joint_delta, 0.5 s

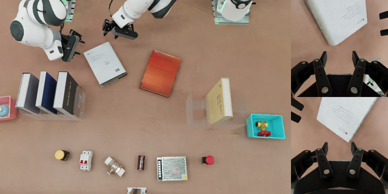R joints 32 0 -10 -152 38 134 -67, 298 -305 92, -33 37 -87, 76 -45 -48, 59. L joints -56 34 -20 -115 -41 182 -34, 220 -158 89, 3 -57 -82, 9 -82 57, 60. Camera 868 37 1045, -31 -1 -95, -2 100 0

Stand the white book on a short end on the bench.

R504528505506511511488501 L488524504518495524489500
